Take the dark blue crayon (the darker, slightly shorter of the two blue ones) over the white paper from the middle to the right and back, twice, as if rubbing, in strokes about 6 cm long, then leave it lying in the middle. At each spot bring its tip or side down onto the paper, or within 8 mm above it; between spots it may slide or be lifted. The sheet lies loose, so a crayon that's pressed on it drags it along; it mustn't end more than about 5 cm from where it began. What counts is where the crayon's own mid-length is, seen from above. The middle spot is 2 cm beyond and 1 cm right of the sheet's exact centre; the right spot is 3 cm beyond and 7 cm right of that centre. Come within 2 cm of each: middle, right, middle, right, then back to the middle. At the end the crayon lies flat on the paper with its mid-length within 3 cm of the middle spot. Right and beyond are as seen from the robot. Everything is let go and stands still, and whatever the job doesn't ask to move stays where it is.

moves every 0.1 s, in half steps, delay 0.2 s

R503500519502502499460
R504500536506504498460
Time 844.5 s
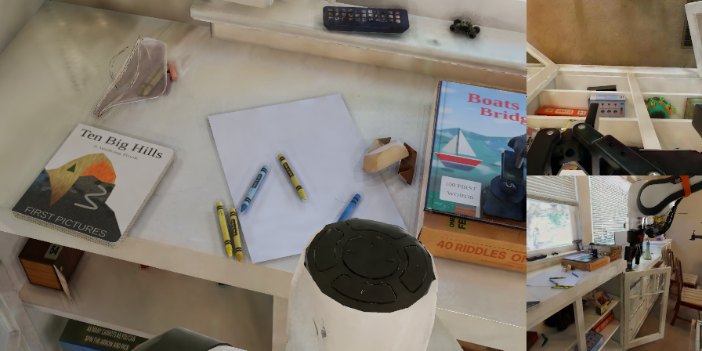C548 R515665310500600503403500524087e484586192

R508500567510506497460
R510500592512510495460
R510500592512510495461
R511500599512510495470
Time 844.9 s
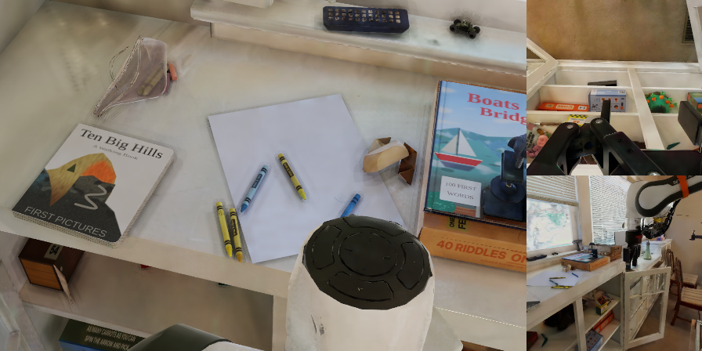C548 R516665316502600507403500526057e485585195

R513498605512512495480
R516496608513512494489
R519496611512512492500
R520498612512512492500
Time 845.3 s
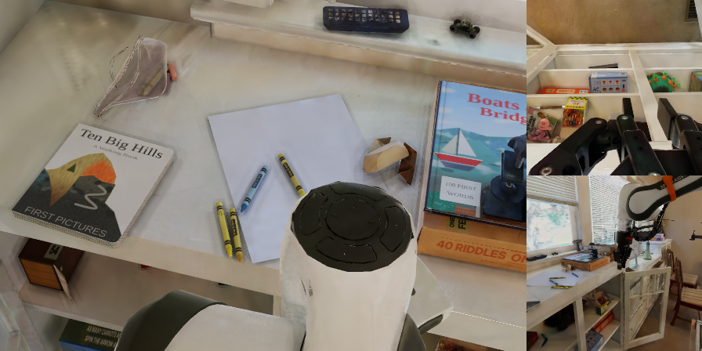C548 R517666329504599513405500530027e487583204

R523498612513512491500
R523498612513512491500
R523498612513514491500
R523496612513514491500
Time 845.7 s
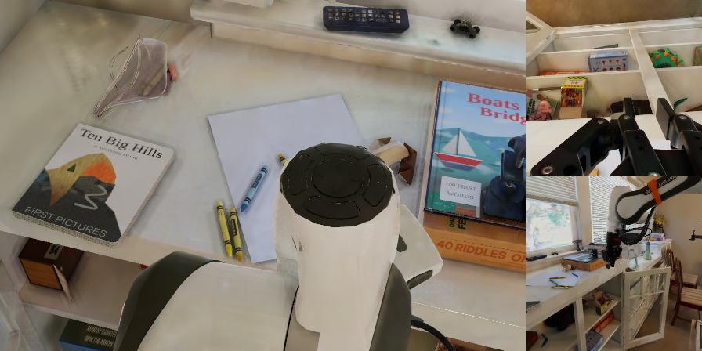C548 R518666342507598519406500534027e488582213

R523496612513512491500
R522496615513512491500
R521498614513512491500
R522498615515512493500
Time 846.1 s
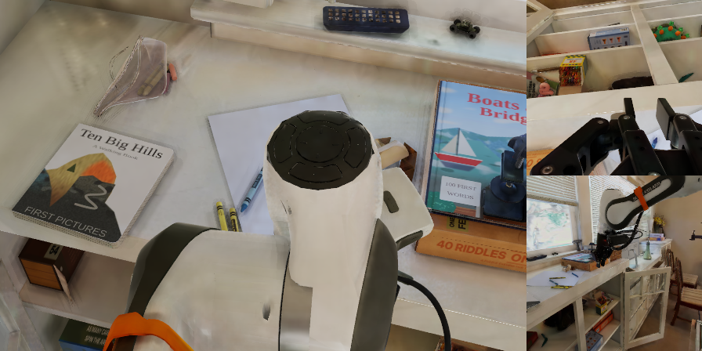C548 R520667357511596525408501540027e491581224

R521498616515512493500
R521496614515512493500
R518496585510510494500
R517494578510508494500
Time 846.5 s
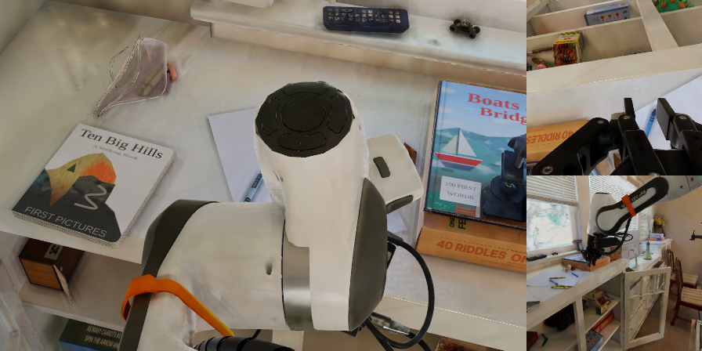C548 R522667371516594530411501545027e494583235

R516492571510508494500
R513490568512506495500
R511492562510506497500
R510494555507506496500
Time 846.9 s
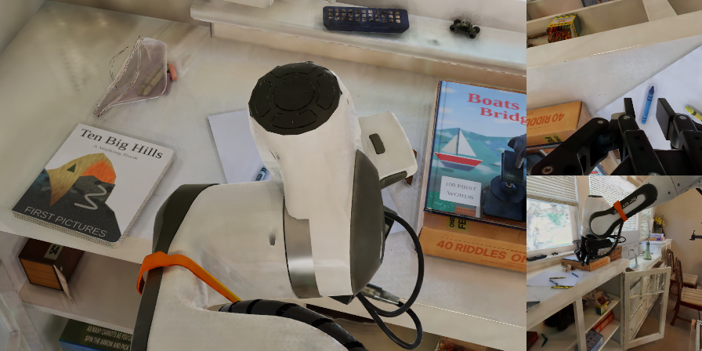C548 R523667381519592534412501548027e496585243

R508494543507504496500
R507494539506504495500
R506492534506502495500
R503492534506502498500
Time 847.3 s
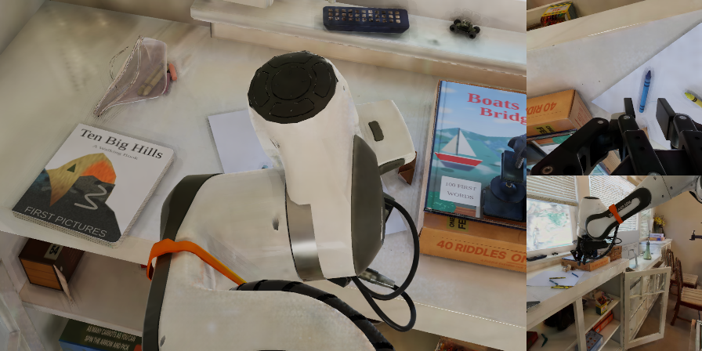C548 R525668387521591536414500550027e497586247

R503492534506502498500
R504492536506502498500
R503492531505502496500
R504494526505502496500
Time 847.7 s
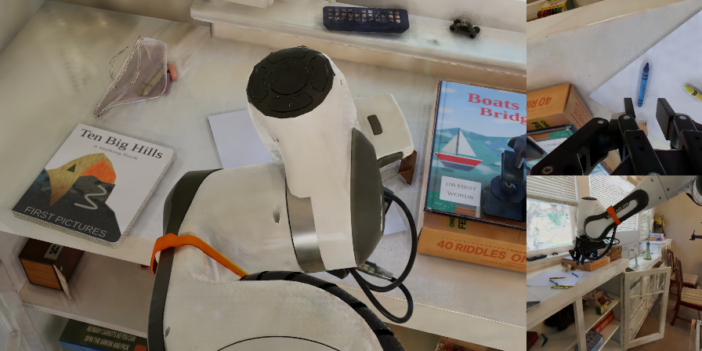C548 R525667390522590537414500551027e498587249

R503494519
R502494514
R503492513
R503490513
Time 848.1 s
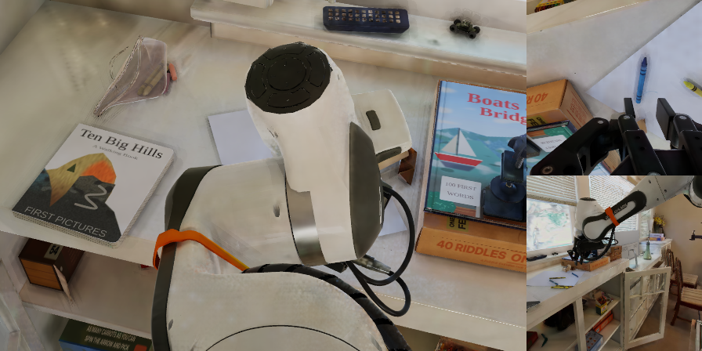C548 R525668392522590537414500552027e498588251

R503492513
R502492511
R502492511
R502492511
R502492511
R502492511
R502494511
R503494510
R504498507
R502498506
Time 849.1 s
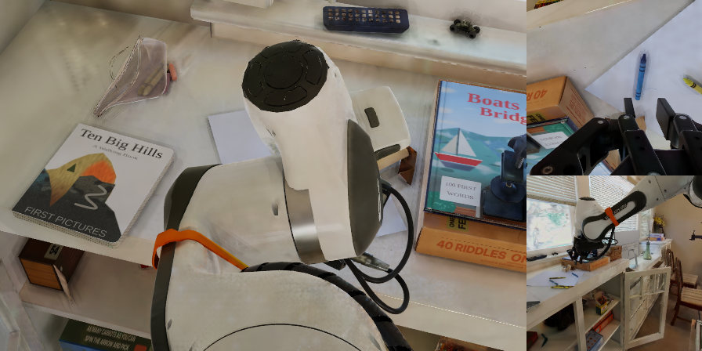C548 R525667393523590538414500552027e498588251

R504498505
R503498503
R503498503
R503498503
R503498503
R503498503
R503498503
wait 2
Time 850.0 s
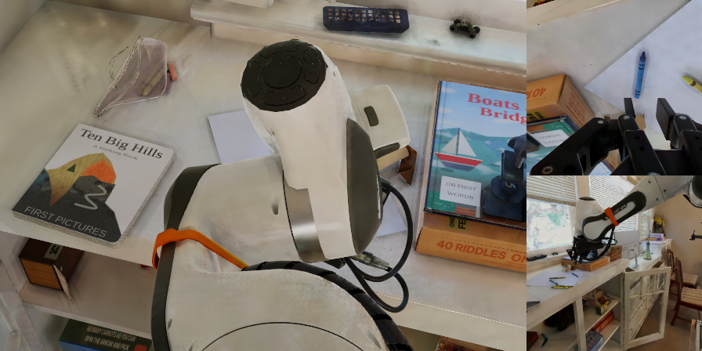C548 R525667393523589538414500552027e498588252

hold
R503514510
R506528519
R510550533
R512560542
R511552538
R510546533
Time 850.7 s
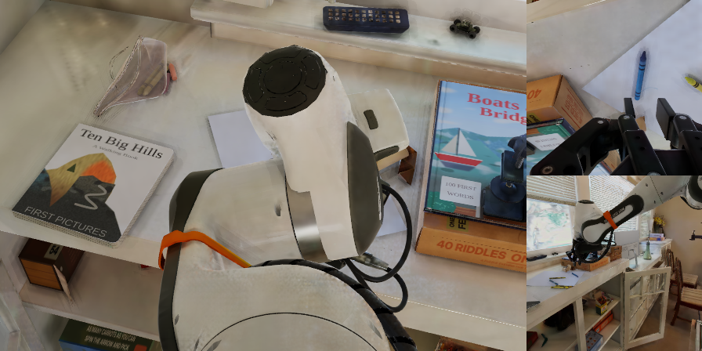C548 R526671396524589539414500552027e499590254

R509538526
R506526519
R506522513
R503520510
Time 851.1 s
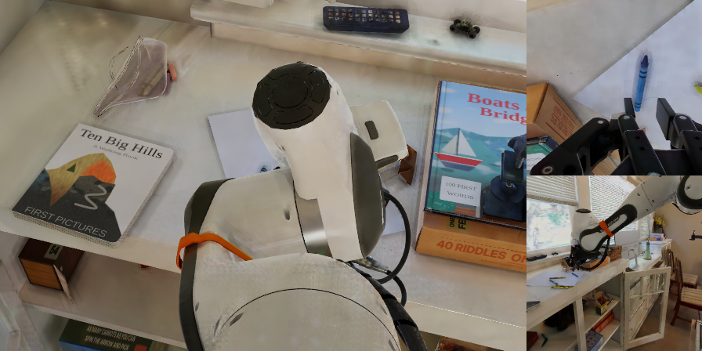C548 R527679401523589538414500552027e501593260

R504518507
R504514505
R504512505
R504512505
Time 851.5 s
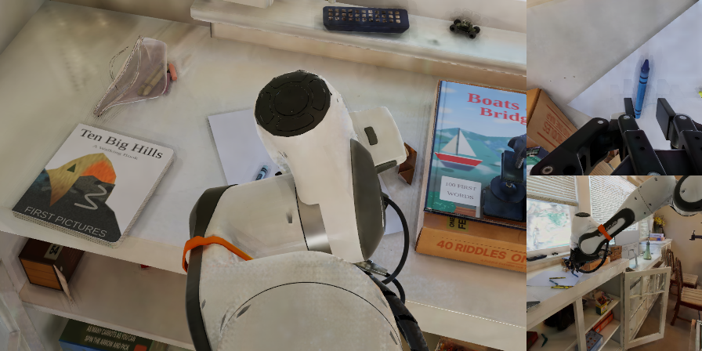C548 R528682402523589538414500552027e501594262

R505508503
R505510503
R505512503
R503510503
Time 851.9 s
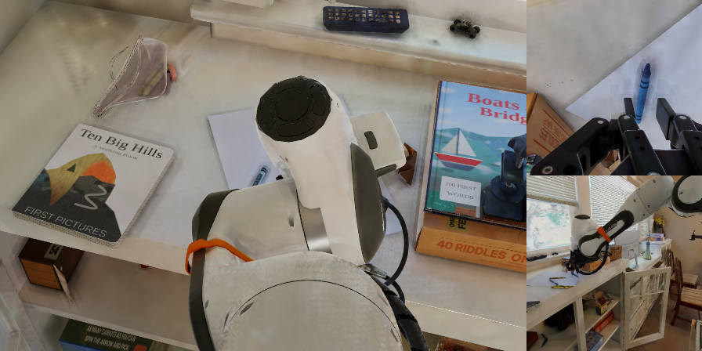C548 R528684402523589538414500552027e502595263

R501506502
hold
hold
R503498500
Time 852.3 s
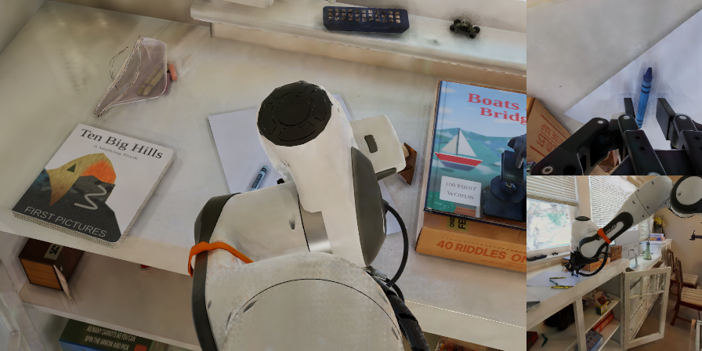C548 R528686403523589538414500552027e502596264

R503498500
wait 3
R502500499500498500472
R502500499500498500472
R502500499500498500474
R502500499500498500484
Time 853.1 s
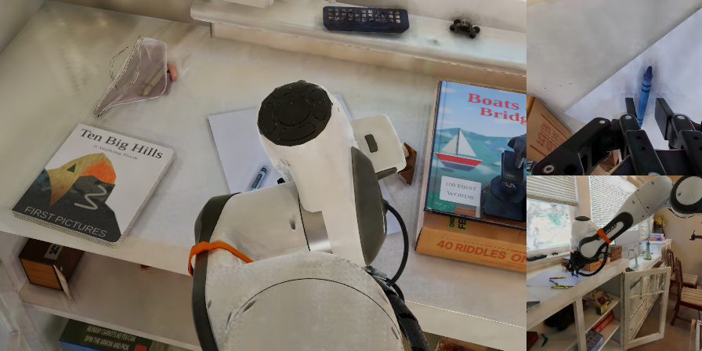C548 R528686403523589539414500552016e502596264

R502500499500498500493
R500500497500498500493
R500500497500498500493
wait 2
R500502497
R500502497
R500502497
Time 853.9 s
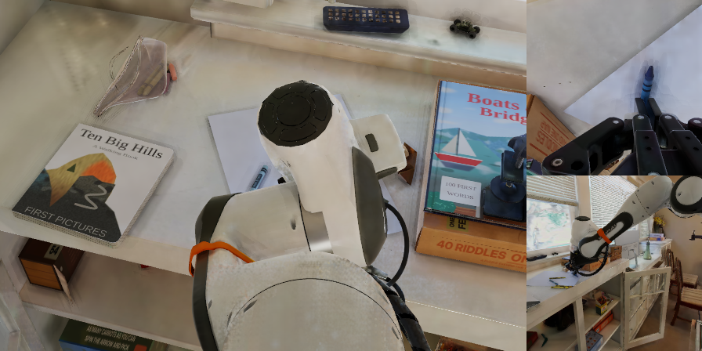C548 R528685403523589539414500552007e502596264

R500502497
R500502497
R500502497
R500502497
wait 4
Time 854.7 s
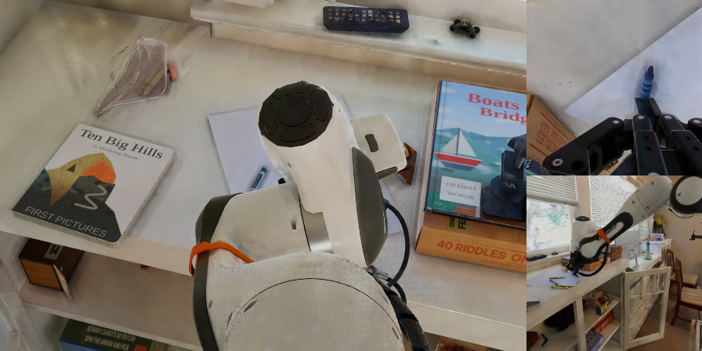C548 R529686403523589539414500551007e502596264

hold
R499500496
R499500496
R499500496
R497482497
R497466500
R490440513498498501493
R485418526498496501493
R475430551497486503493
R466452568496476501493
R466476574494474502493
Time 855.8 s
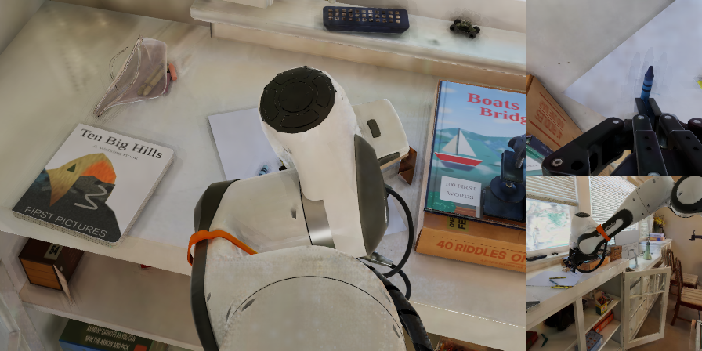C548 R528679406523588541413500549007e502596264

R466498590494472502493
R467506600495472504493
R468508601495472504493
R471510596495474504493
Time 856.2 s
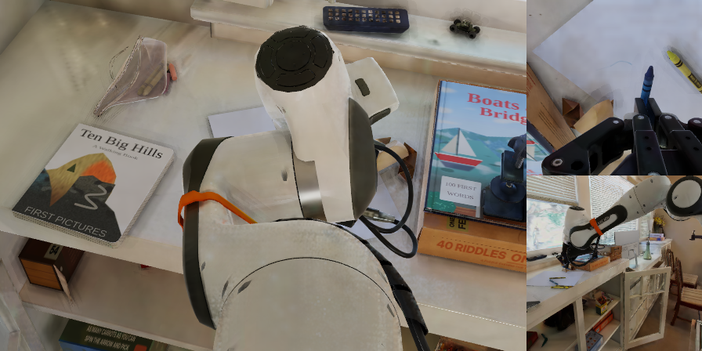C548 R523674414518588544407501536007e502599269

R474510586495476504493
R481506564495484504493
R487516546497492505493
R492524531497496505493
